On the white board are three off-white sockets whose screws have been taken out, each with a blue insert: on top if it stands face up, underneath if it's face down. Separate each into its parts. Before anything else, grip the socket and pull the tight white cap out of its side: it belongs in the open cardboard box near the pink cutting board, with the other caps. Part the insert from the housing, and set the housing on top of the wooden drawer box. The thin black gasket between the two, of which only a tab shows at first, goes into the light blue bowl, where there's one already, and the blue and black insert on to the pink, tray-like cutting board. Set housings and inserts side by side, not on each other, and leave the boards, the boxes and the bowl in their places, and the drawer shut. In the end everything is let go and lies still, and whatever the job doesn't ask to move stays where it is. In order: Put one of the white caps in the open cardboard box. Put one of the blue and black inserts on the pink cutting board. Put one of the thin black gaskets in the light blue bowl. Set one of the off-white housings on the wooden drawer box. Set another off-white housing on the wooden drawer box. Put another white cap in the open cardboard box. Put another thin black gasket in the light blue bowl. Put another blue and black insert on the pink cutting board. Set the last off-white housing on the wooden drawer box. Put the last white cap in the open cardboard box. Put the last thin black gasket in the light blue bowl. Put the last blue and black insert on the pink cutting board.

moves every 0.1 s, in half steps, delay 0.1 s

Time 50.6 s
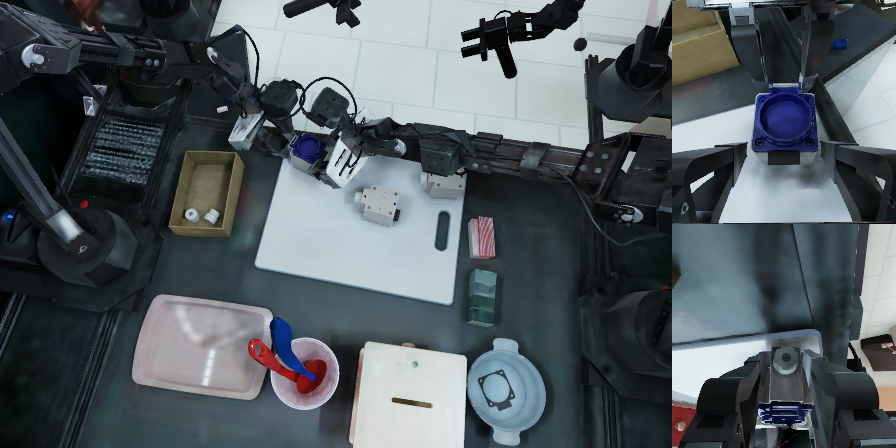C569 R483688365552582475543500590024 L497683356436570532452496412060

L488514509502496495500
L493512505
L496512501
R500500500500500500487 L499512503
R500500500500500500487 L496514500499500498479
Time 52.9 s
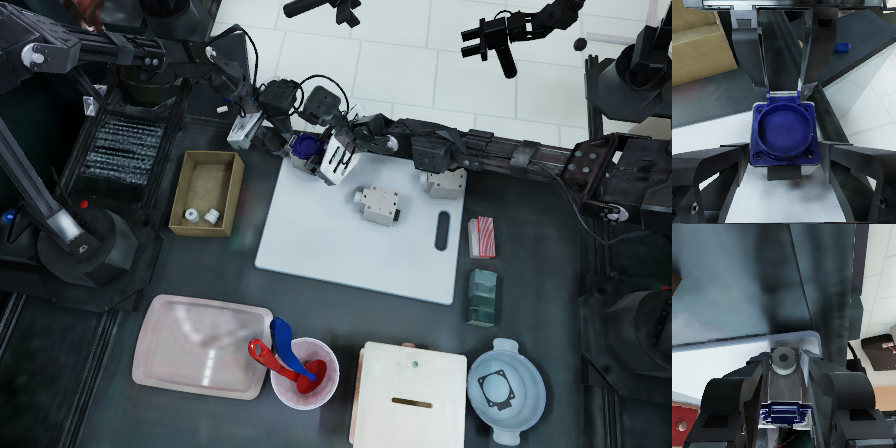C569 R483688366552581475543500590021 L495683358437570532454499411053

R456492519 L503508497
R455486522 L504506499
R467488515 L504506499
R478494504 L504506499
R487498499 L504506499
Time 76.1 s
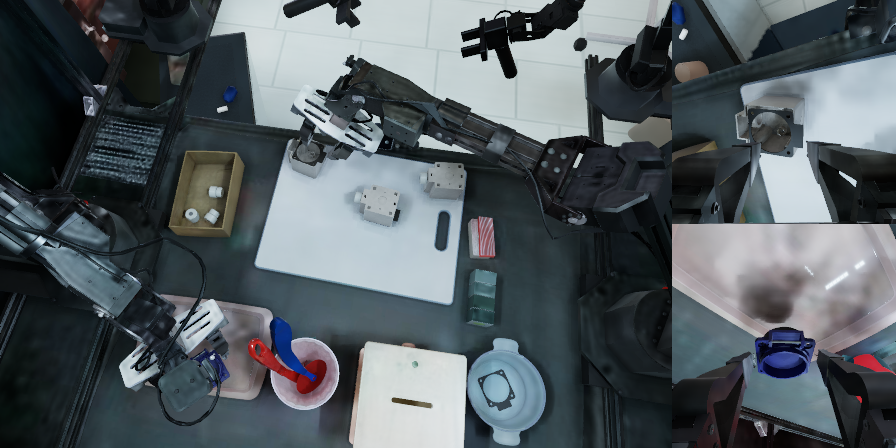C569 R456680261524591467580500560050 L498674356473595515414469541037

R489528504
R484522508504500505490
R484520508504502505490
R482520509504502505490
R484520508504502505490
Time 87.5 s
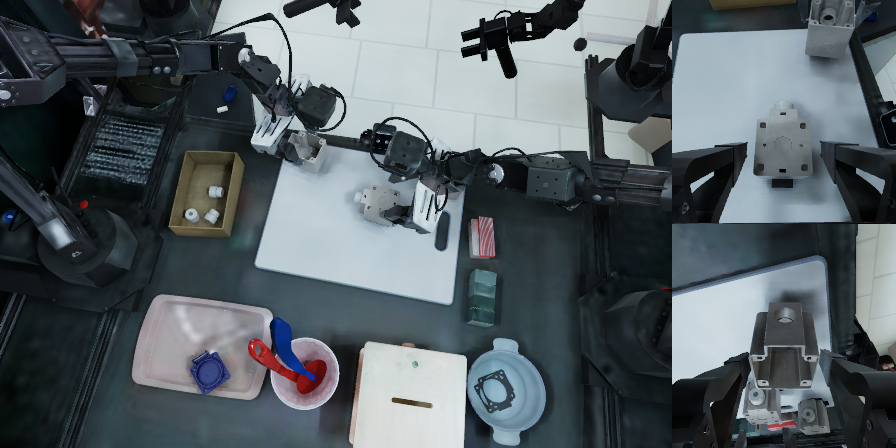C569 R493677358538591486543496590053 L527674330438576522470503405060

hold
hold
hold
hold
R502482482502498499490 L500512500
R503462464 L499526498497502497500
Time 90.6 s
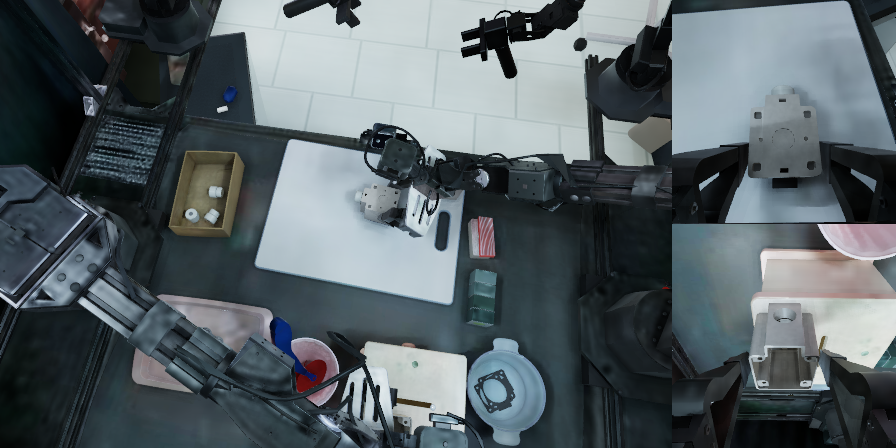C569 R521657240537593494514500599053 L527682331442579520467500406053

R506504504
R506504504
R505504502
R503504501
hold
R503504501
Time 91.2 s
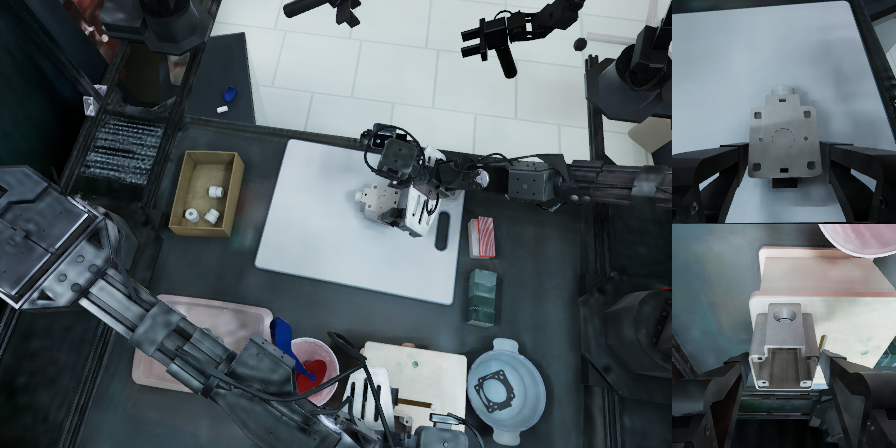C569 R522657241538592495514500599053 L527682331442579520467500406053

hold
hold
L501504497
R500504500
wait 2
R501504502
R501504502501500502514
R502502499500500500509
R500502500500500500507
R500492500
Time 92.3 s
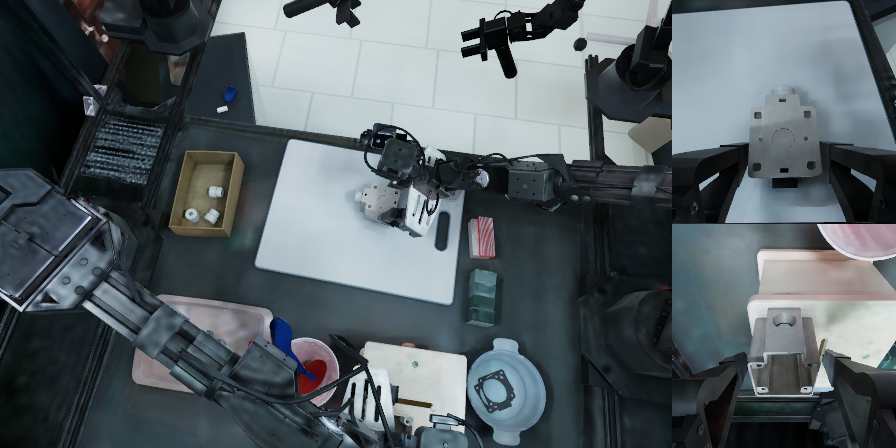C569 R522659241537593496514499599060 L527682331442579520467500406053

R502490499 L501504497
R500494500 L502504499
R500492500
R499492498 L499504498
R500494500
R502472499 L501504497
R504450499
R505424496
R505408496
R477428524493518505500
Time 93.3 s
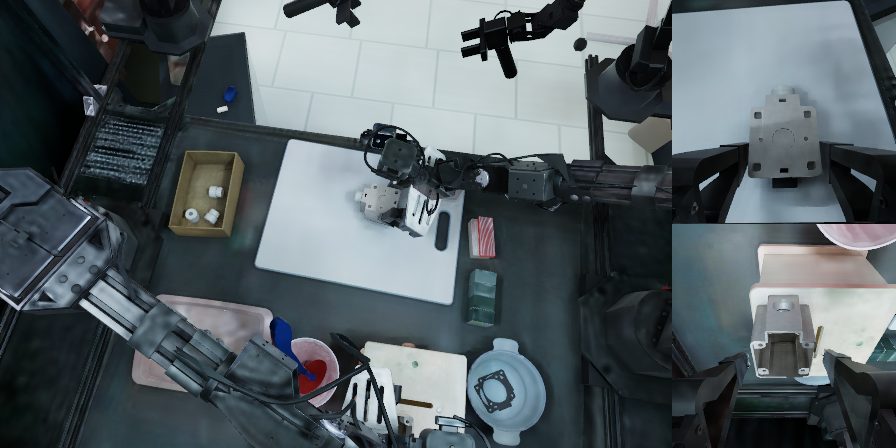C569 R522652241537593496514498599060 L527682331442579520467500406053

R450452552489536511500
R438480589484540513481
R439502612479536513481
R446514620475528508489
R451520620474522504500
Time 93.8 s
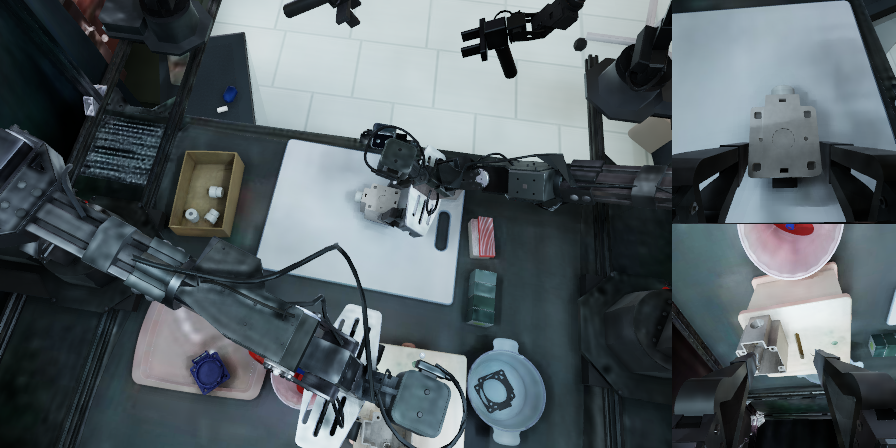C569 R512645256528594478540509591043 L527682331442579520467500406053

R458526618473514496500
R463530618471506492500
R469534618473498485500
R474538620476492482500
R481540621480486478500
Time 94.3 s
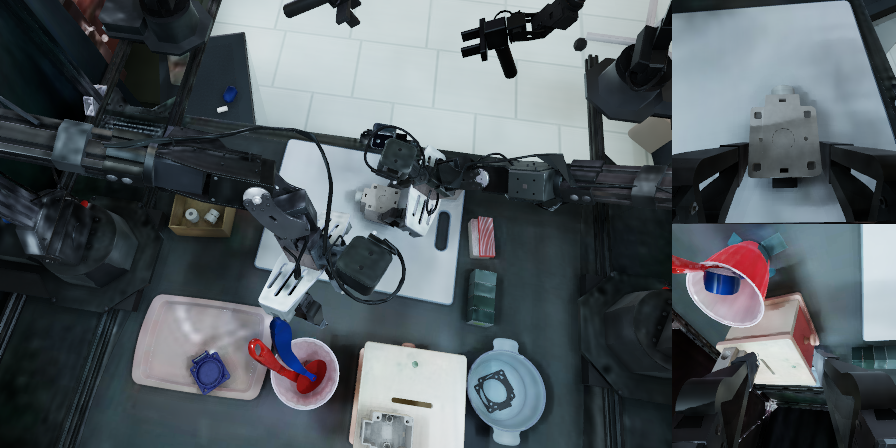C569 R504649284532585459552521583043 L527682331442579520467500406053

R485542620482482477500
R489546620488478475500
R494550623492476473500
R505554621499474475500
R510558619503474475500
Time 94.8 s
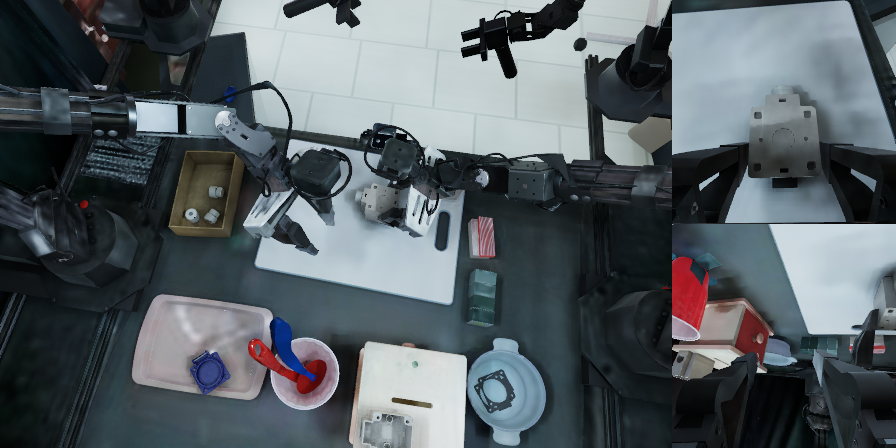C569 R501657311555573459547514587043 L527682331442579520467500406053

R523570613507478480500
R532578610510480483500
R544578590513486489500
R549576571514490492500
R554558539509494494500
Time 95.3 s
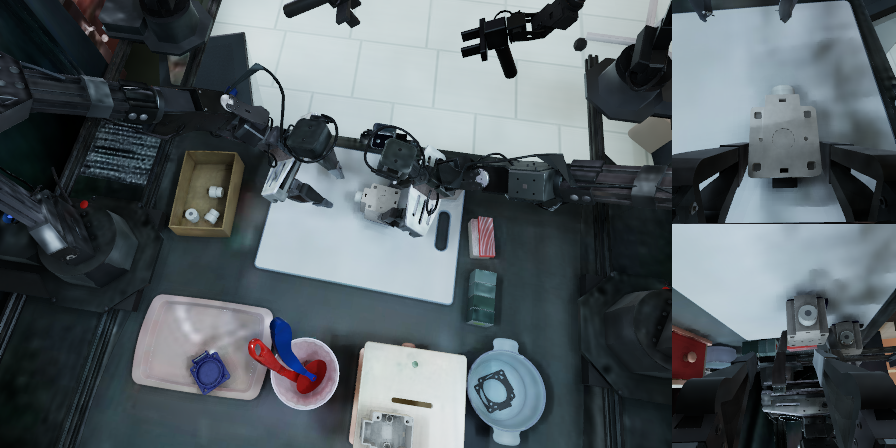C569 R506670334571566475538494592043 L527682331442579520467500406053

R555544513
R536526499
R521516494
R509512496
R507510497
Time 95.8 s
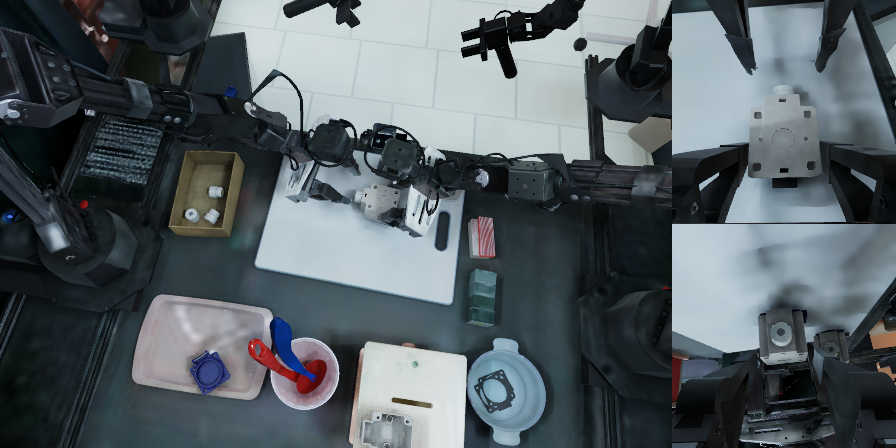C569 R513675338573566480535490593043 L527682331442579520467500406053

R506510498
R507508495
R505504496
R503504497
hold
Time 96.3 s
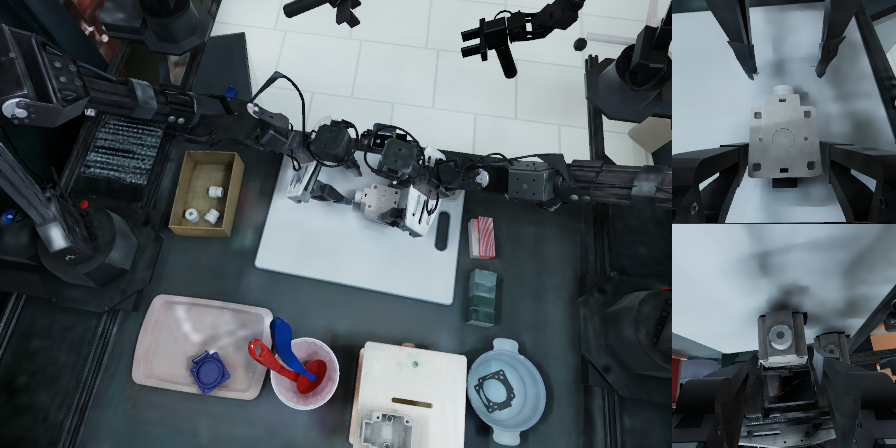C569 R514676338573565479535491593043 L527682331442579520467500406053

hold
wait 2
R504512499494498502500
R508522499491494504500
R509530496486492503500
R511530496486492503500
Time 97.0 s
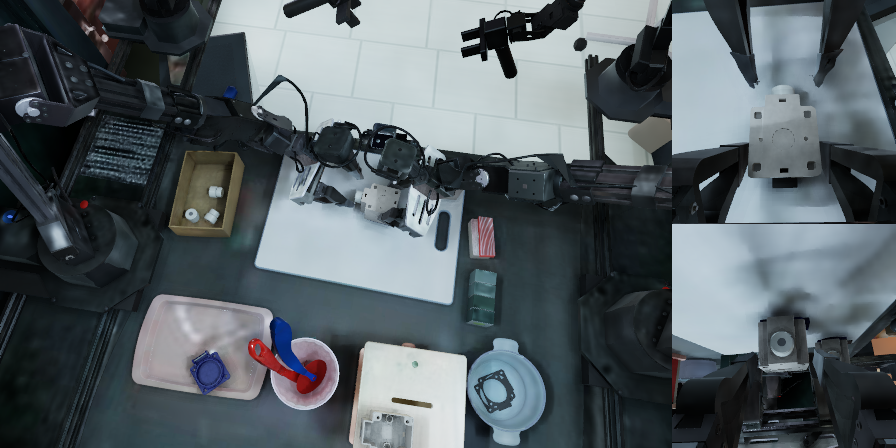C569 R515679337572566478534495594043 L527682331442579520467500406053

R507520497491494504500
R504506499
hold
hold
hold
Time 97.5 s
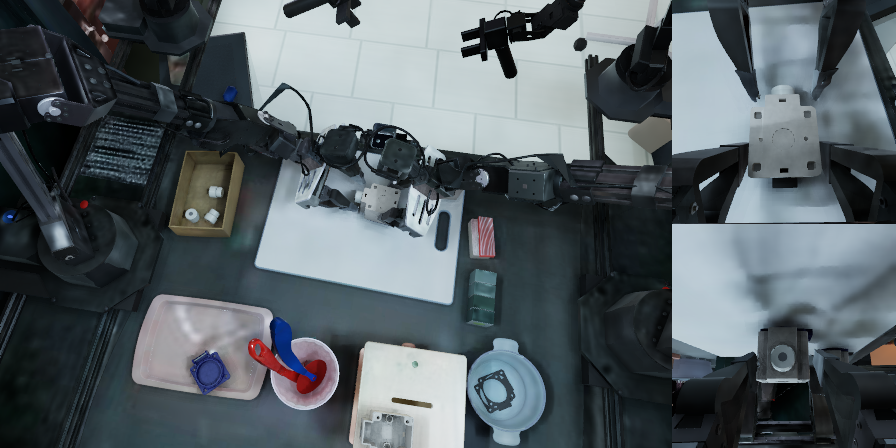C569 R516682337572565476531500595043 L527682331442579520467500406053

hold
R498500501500500500464
R499500498500500500464
R499500498500500500477
R498500501500500500487
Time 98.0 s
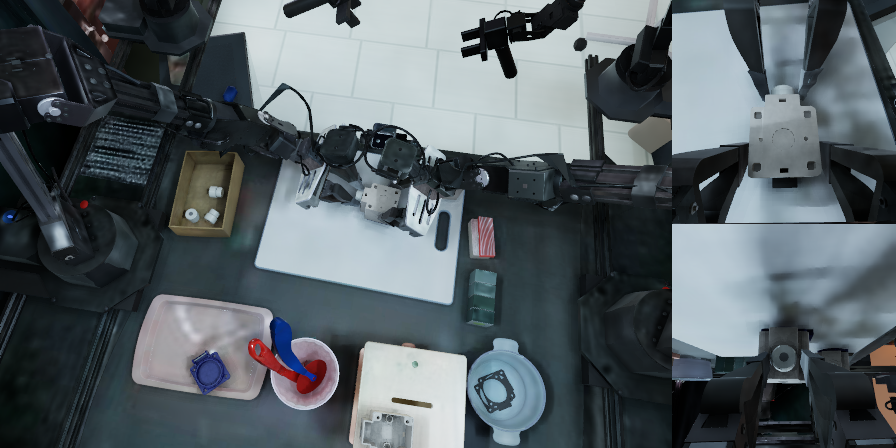C569 R516682337572565476531501595021 L527682331442579520467500406053

R497500499500500500487
R500498500500500500487
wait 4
R489498504
R478498509
R467496509
R462494513
R464490512
R466488511
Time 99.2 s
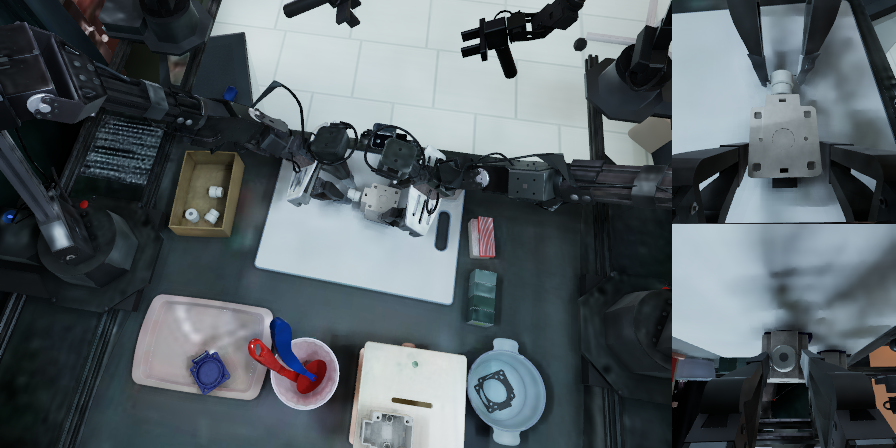C569 R512682338572566476531501595021 L527682331442579520467500406053

R475490508
R484496504
R490500502
R494500500
R494500502
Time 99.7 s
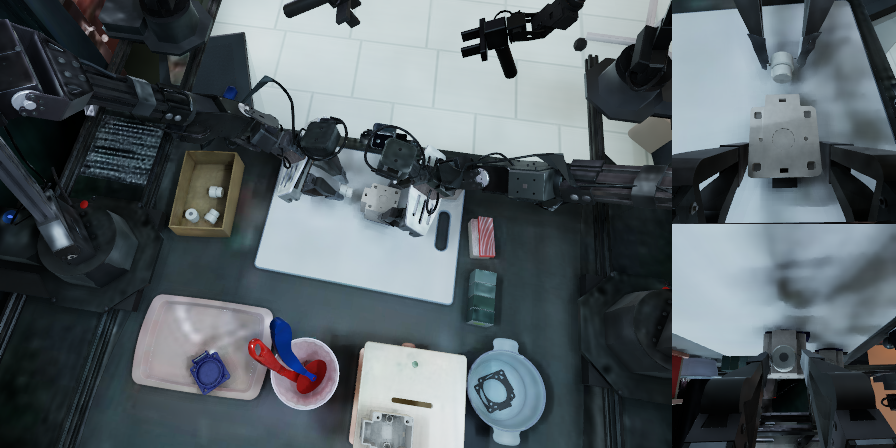C569 R509680339572566476531500595021 L527682331442579520467500406053

R494500502
R496500501
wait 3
R478494498499500503490
R454492499497500508490
R414478500496496517490
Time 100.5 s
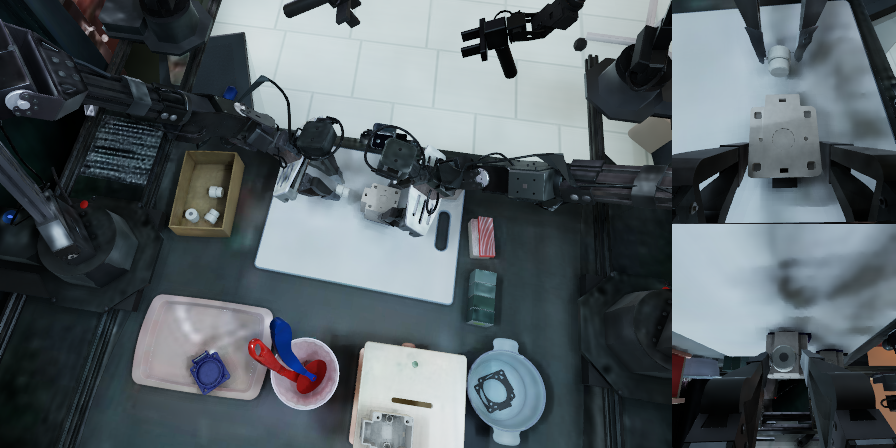C569 R506680339571566476531502595021 L527682331442579520467500406053

R385468498496496523490
R366460497504494526490 L499494498501500502490
R357460496508492527490 L499484498503498503490
R352464496517488528490 L500476500
R350470497524486527490 L500468500506496504490
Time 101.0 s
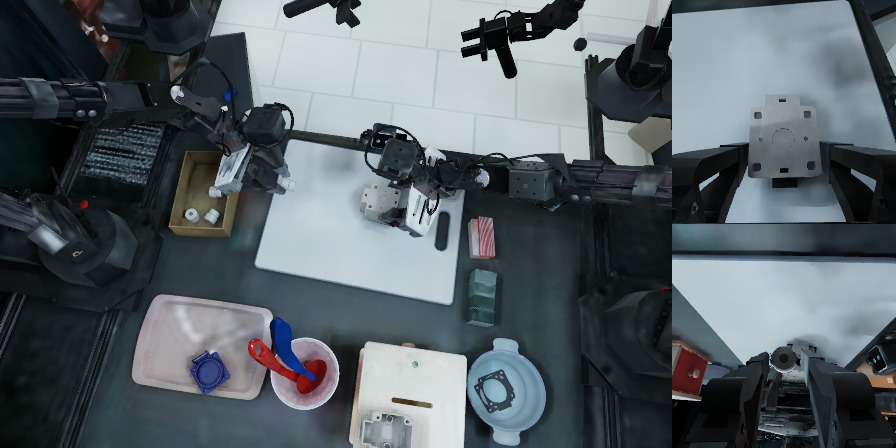C569 R480670338560577480523507597021 L528682331442579520467500406053

R350492497528482532490 L498462501507496506490
R348510497528478534490 L497456503507498508490
R373548499517486549490 L495438504511498511490
R399576501503492561490 L496422506513496512490
R438582501496500551490 L494434507511498511490
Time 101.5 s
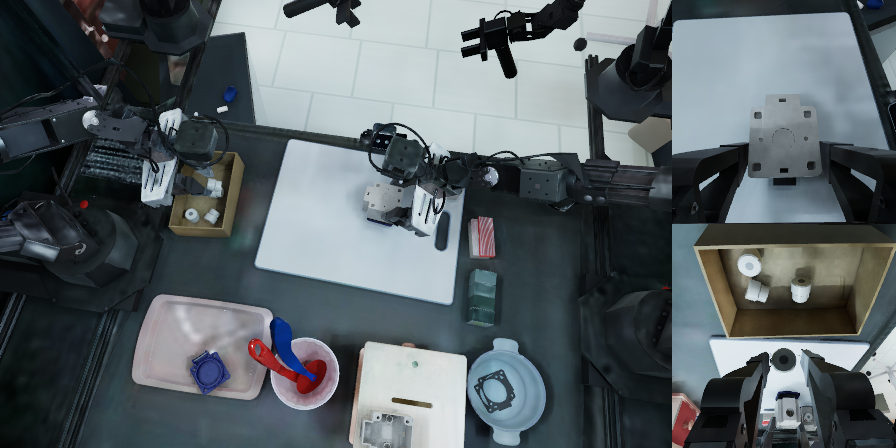C569 R450670337538592501508495600021 L528677330440577521470502405053

R467580498494506535490 L497460503507500506490
R487570501496504517490 L495476504504500505490
R498564501499502509490 L495480504504500505490
R500542500 L495478504502500506490
R502524499 L495478504504500505490
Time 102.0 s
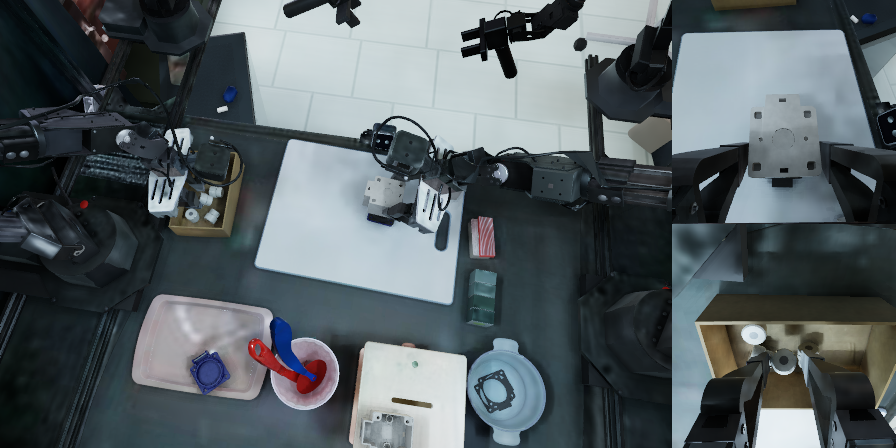C569 R444684337520598499509499600021 L528673330438576522471504404053

R501512497 L495484504
R500510496 L498490505
R501508497 L497492503
R500510496 L498494501
R501506497 L500500500
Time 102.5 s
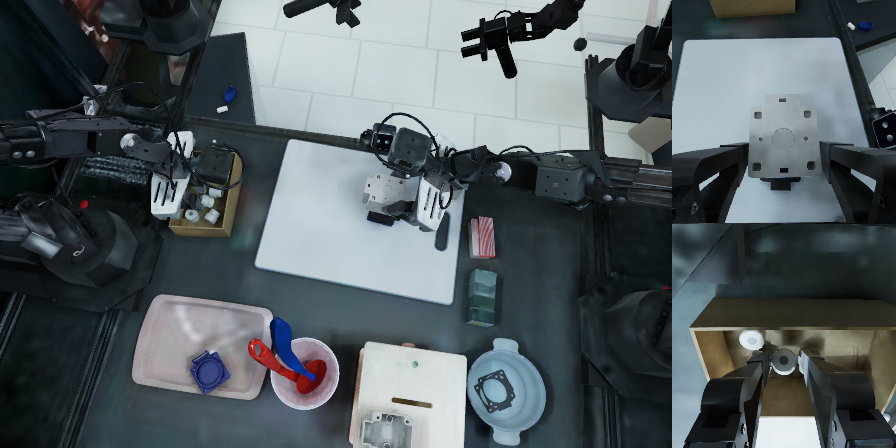C569 R444686337519598499509499600021 L528671331437574523471505404053

R501504497
hold
hold
hold
hold
R498500501500500500514 L499490477496498500490
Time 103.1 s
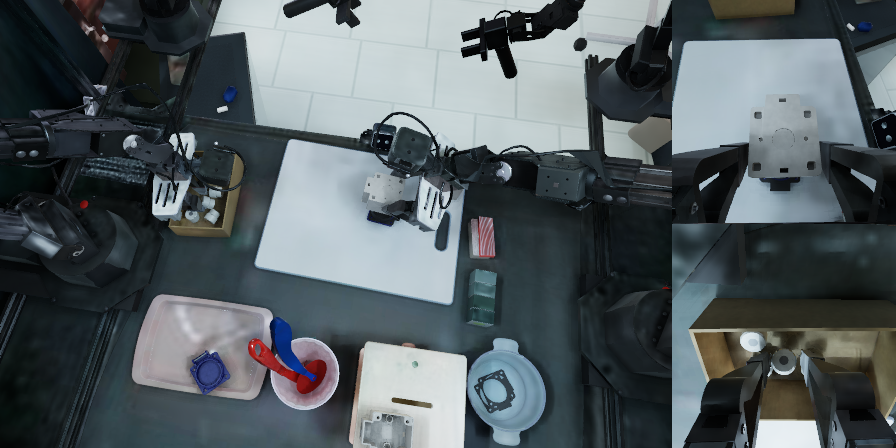C569 R444687337519598499510499599021 L528670331437574523471505405053

R501500502500500500511 L499482453493498498490
R498500501500500500508 L498470406490494497490
L498464370487488494490
R501482502 L500456347489486494490
R503462503 L503454344493486492490
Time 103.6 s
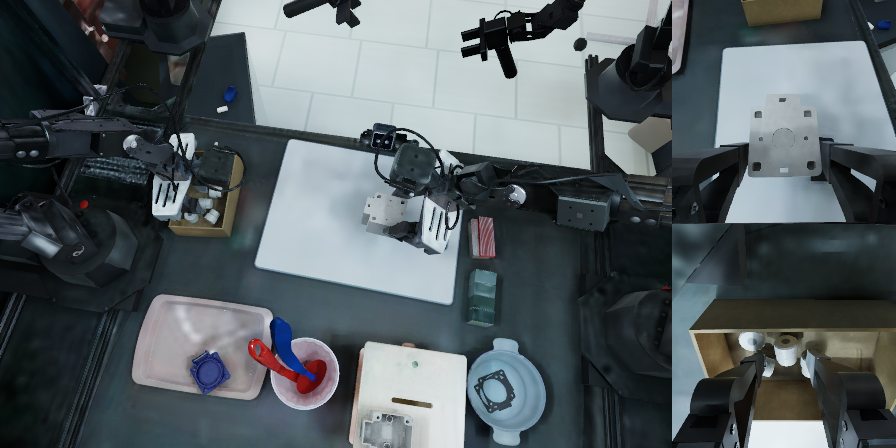C569 R444687336518598498510500599030 L527663315437576516472498404053

R513440506 L503454344497486493490
R521424509 L505458348501486491490
R546420503501500497531 L505462348504488494490
R567420495501500497531 L503462348505488496490
R568434493501502497519 L496472358507490497490
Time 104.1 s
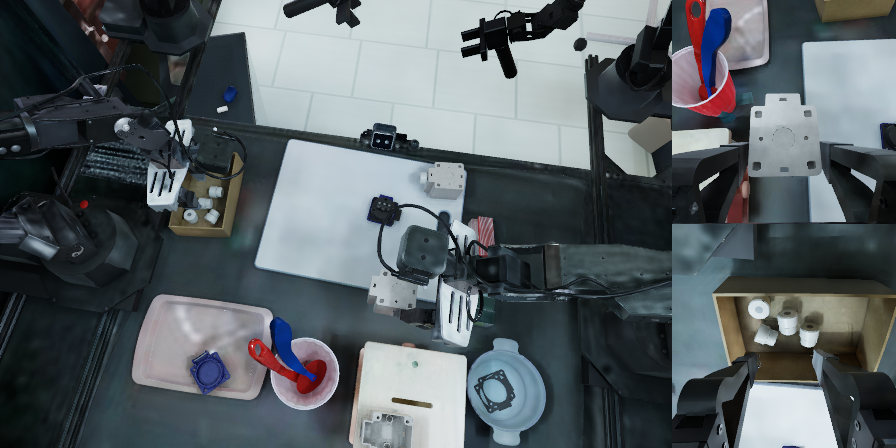C569 R447675336518598497509501600050 L527652281439578509479494402053

R557450493 L493486367507490497490
R536468499 L491516411507494497490
R521480505 L491542450507496497490
R513486506 L489554483
R509490507 L494562491
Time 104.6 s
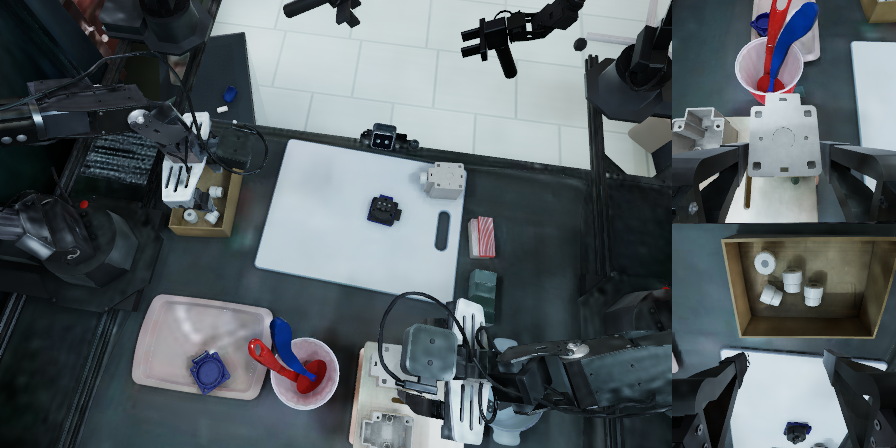C569 R455668334518598497511502599060 L526652259438578508483497401053

R511490506 L498548494
R509490505 L502532495
R509492505 L504522499
R503494503 L503518497
L503516497
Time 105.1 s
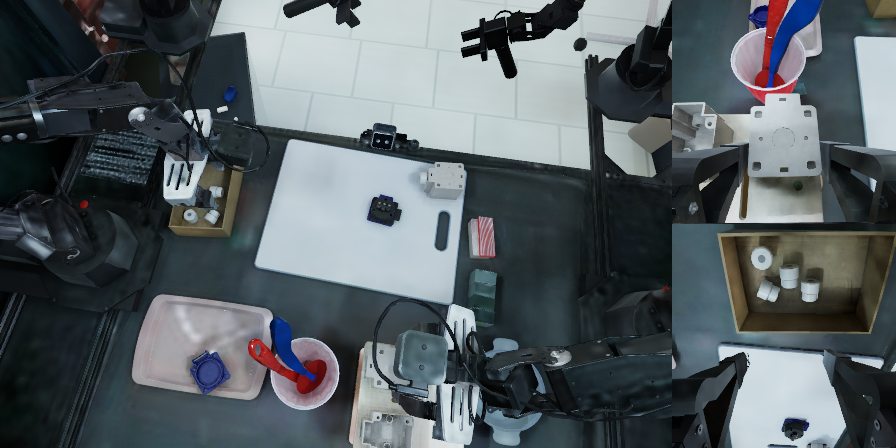C569 R456667335518598497510501599060 L525657259438578509483498401053

L503518497
L504512499
L503508501
L502504499
L502504499
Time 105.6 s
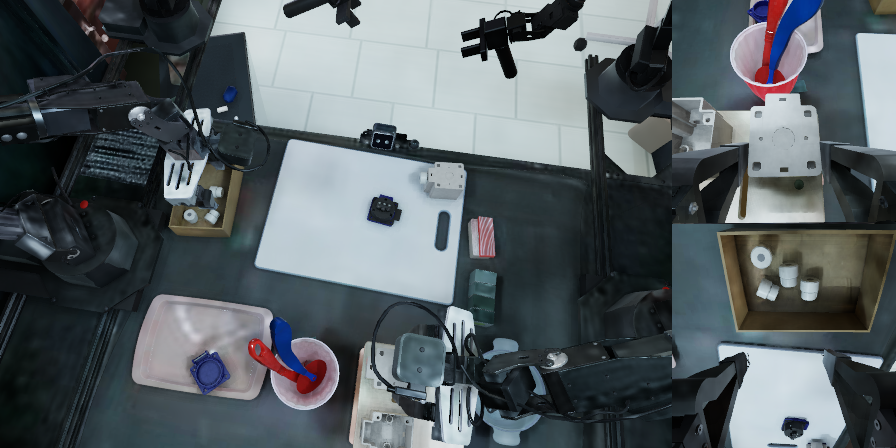C569 R456667335518598498510500599060 L525658258439579509484499401053

hold
hold
L502504499
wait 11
L500502500499500498514
L500500500500500500509
L498498501500500500507
L496492501
L494490502
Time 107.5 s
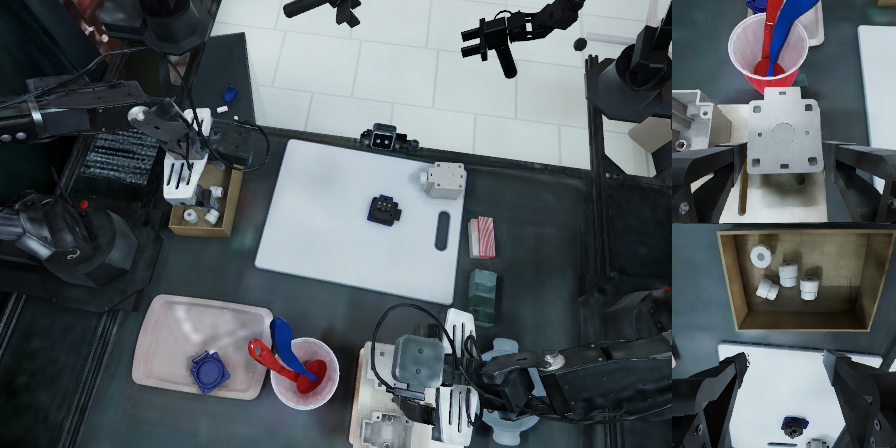C569 R456667335519598498510500599060 L526660258441580509483499401060

L494492502
L494490502
L494492502
L494470502
L494450500
L491426506
L492416507
L498436555503508497477
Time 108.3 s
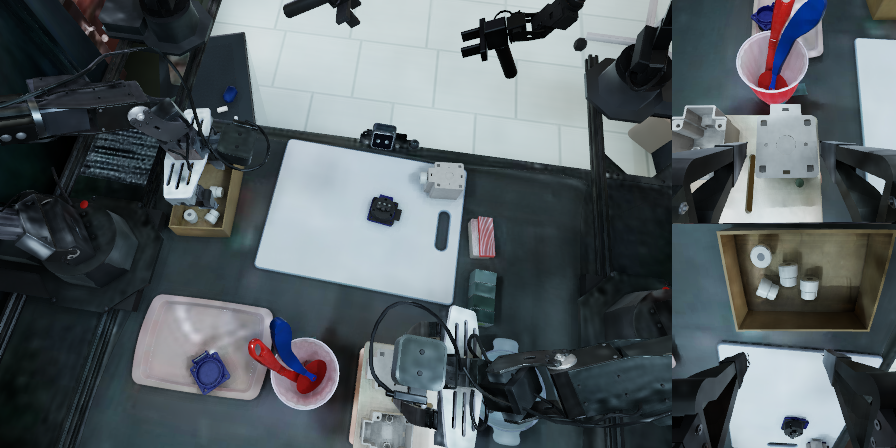C569 R456667335519598498510500599060 L525651258440580509485500401060

L504460604505514491477
L511498644505520481486
L517524657505524474500
L518548654502522467500
L521560651499518464500
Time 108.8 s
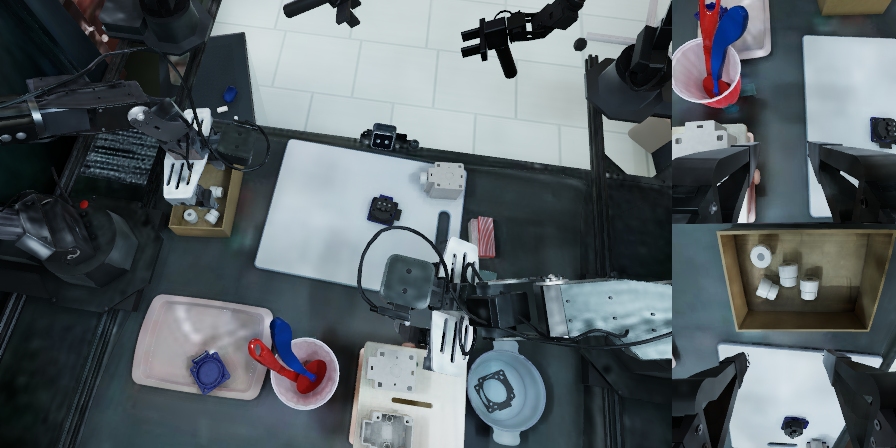C569 R456667335519598498510500599060 L526648281452586518476507403038

L520568649492516462500
L521572646488516464500
L521580640482514466500
L519582636481510469500
L518584617479506474500
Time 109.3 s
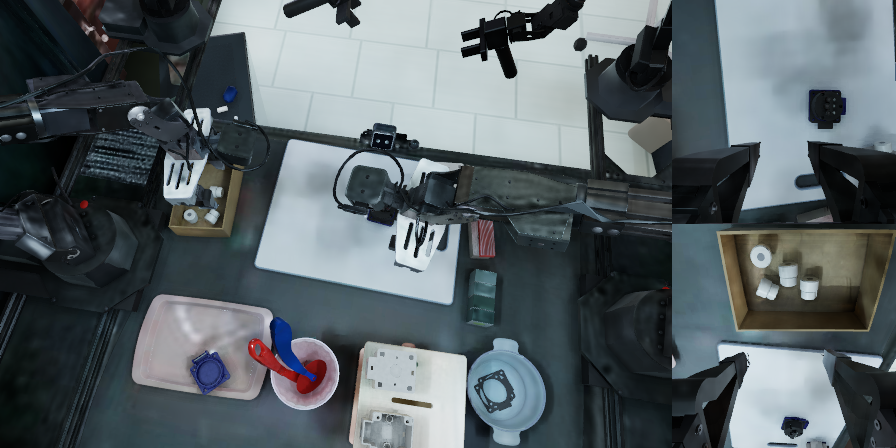C569 R456667335519598498510500599060 L530664313479597516471509405038

L515582599479504478500
L508572559484502487500
L505562528491502495500
L499532509
L496512501
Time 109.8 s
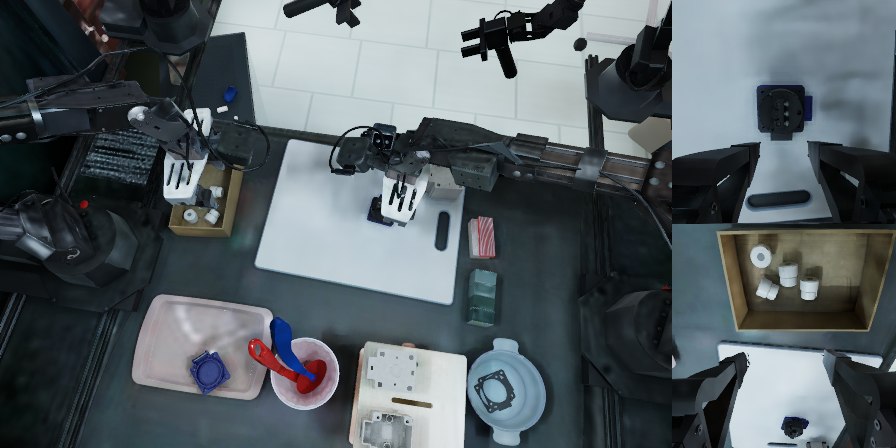C569 R456667335519598498510500599060 L532680330492600505470503405038

hold
L503502497
hold
L504500499
L504500499
hold
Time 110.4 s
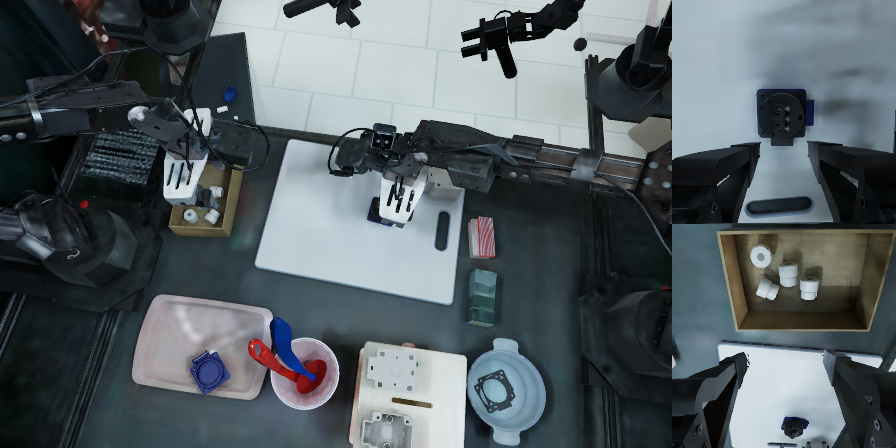C569 R456667335519598498510500599060 L532682330492600505470502405038

hold
hold
L500496500
hold
L501496502
L501496502
hold
L498496501
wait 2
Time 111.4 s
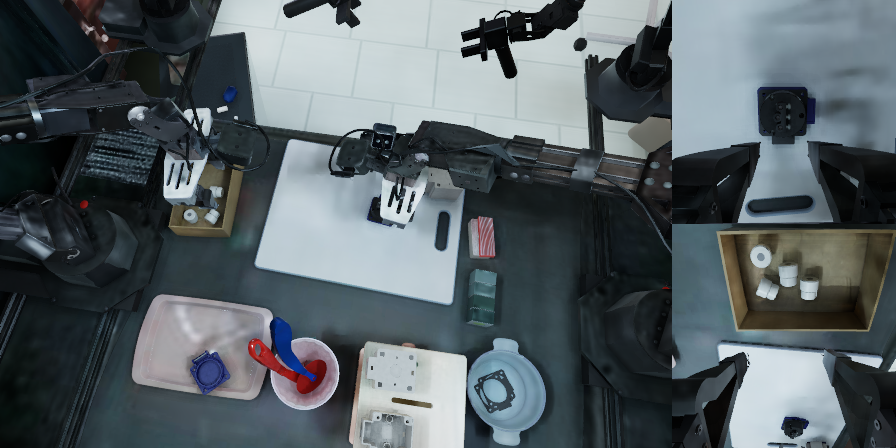C569 R456667335519598498510500599060 L532682329492600505470502405038

hold
L502514499499500496500
L506528498495500493500
L511544496494502490500
L510552494494500490500
L513552495494500490500
L513554495493500488500
L512540497494502491500
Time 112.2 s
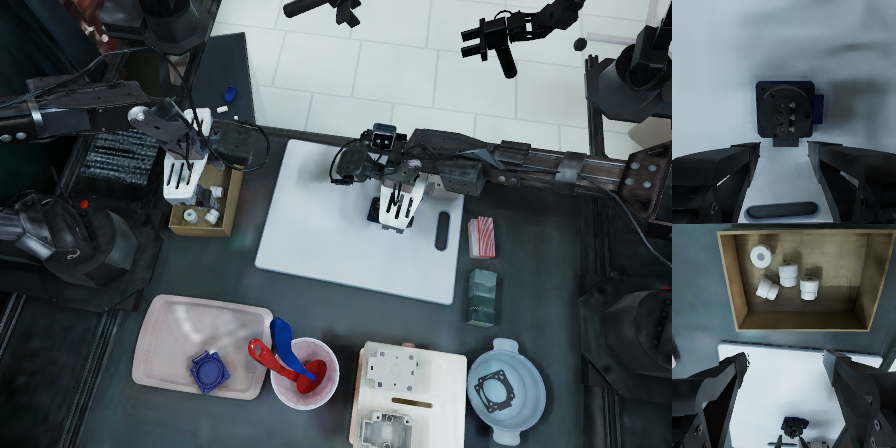C569 R456667335519598498510500599060 L534688328497600502470501405038

L506524498498500494500
L504516499
L504516499
L504514499
L504514499
L502508499
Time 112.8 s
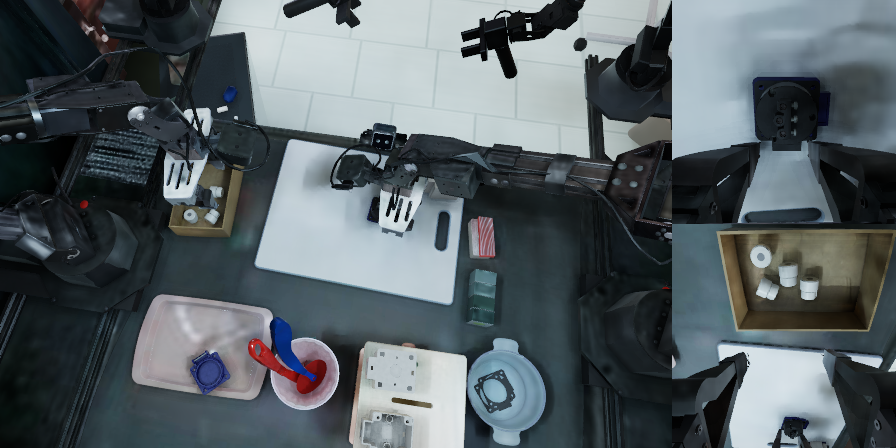C569 R456667335519598498510500599060 L535692328499600500470500405038

L502506499
L500504500499500498470
L500504500500500500470
L501504497498500501481
L499504498500502500489
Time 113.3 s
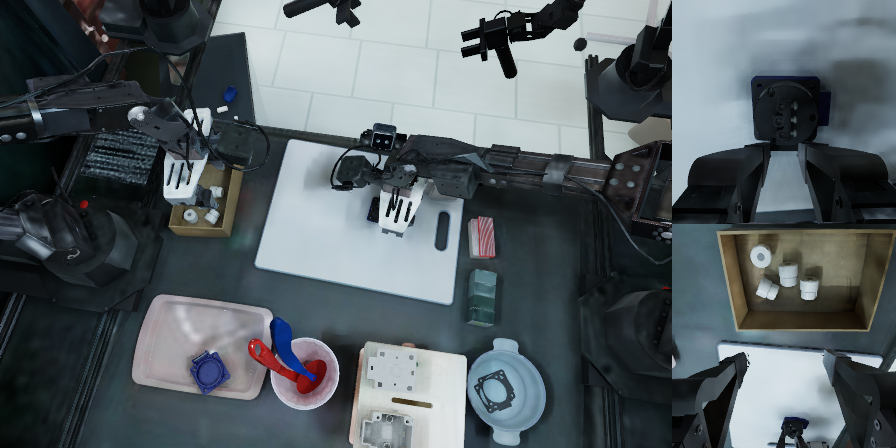C569 R456667335519598498510500599060 L535692328500600500470500405020

L502504499499502498489
L500502500500500500489
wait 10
L500492500
L500480500501500502490
L498468501502500506490
L494456502503500507490
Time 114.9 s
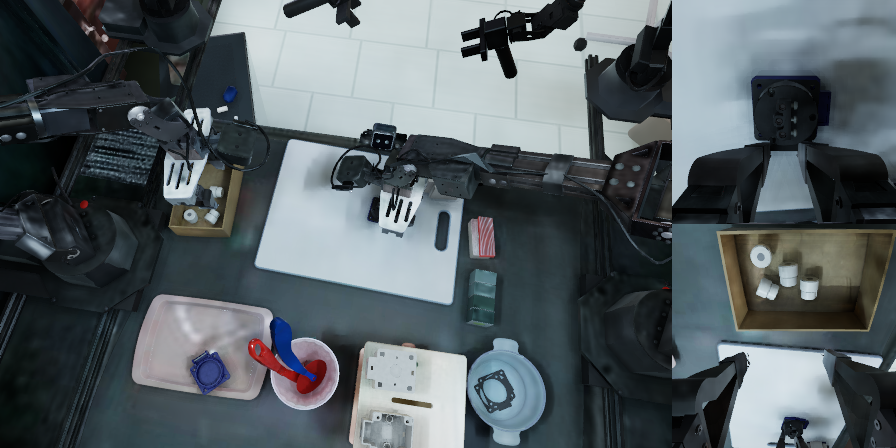C569 R456667335519598498510500599060 L535692328500600500470500405020

L493434505506500510490
L495420504507500512490
L497436503506500510490
L499460503504500505490
L501478502
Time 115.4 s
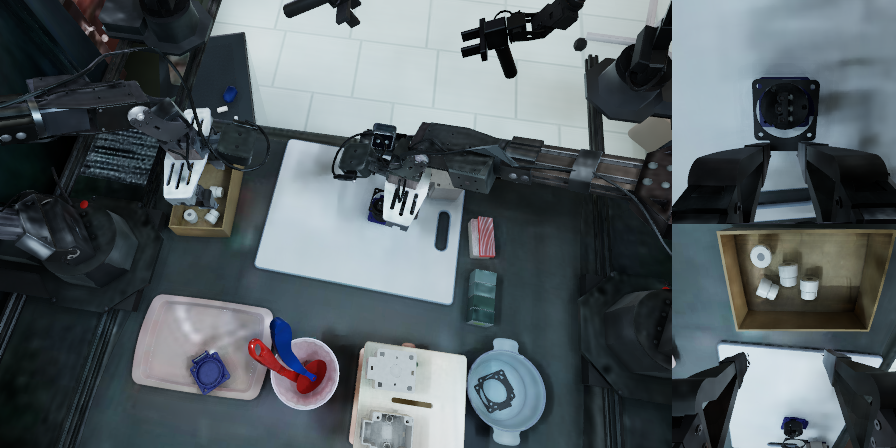C569 R456667335519598498510500599060 L535683328495600503469501405020

L498482501
L496482501
L496482501
L495484504
L497490503
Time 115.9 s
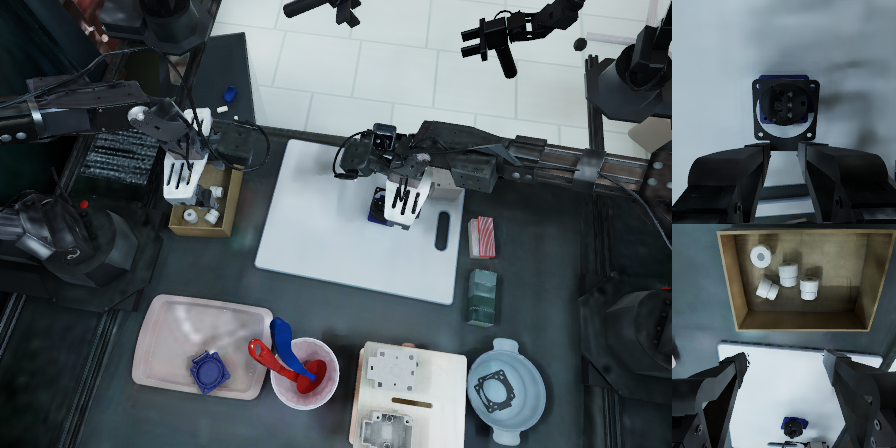C569 R456667335519598498510500599060 L535681328495600503470502405020

L498494501
L498496501
L498496501
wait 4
R525502499501502502500 L509484496
R549504498501504502500 L520466492501502502490
